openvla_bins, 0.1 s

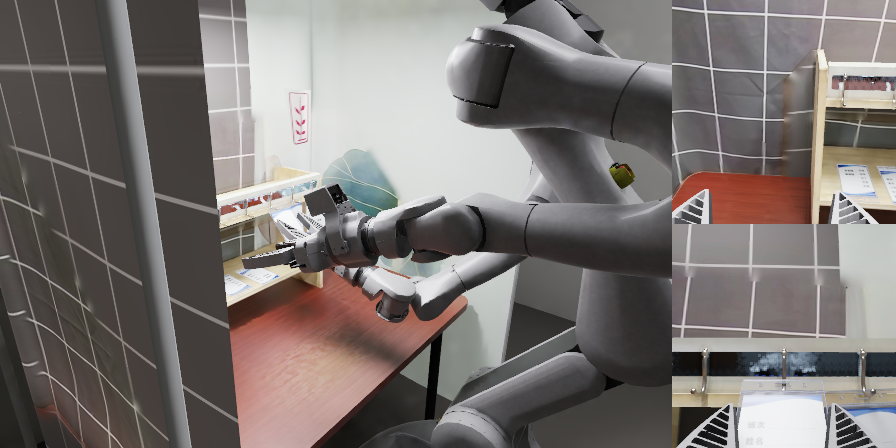R -112 -7 1108, -72 -50 48, 65 -26 71, 62. L -130 58 821, -77 16 62, 57 -26 78, 78. Camera 668, 0 -94 -34

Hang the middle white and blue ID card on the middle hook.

128 129 128 128 128 128 127 128 128 128 128 128 128 168
